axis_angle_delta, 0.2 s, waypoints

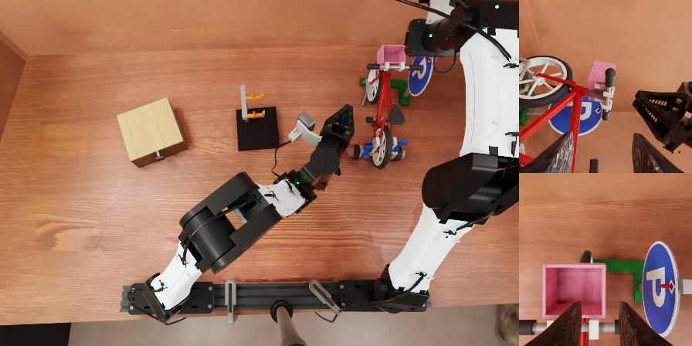R 542 -323 246, 58 -4 -82, -6 -100 1, 26. L 409 -172 170, 89 -46 3, -2 3 100, 39. Camera 60 23 786, 32 2 -95, -1 -100 -2

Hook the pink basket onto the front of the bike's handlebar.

right position: -0.7 -0.2 2.3; rotation: -0.05 -1.00 0.05 2.0
left position: 0.0 0.0 0.0; rotation: 0.15 0.99 -0.08 0.1; gripper: 4.0
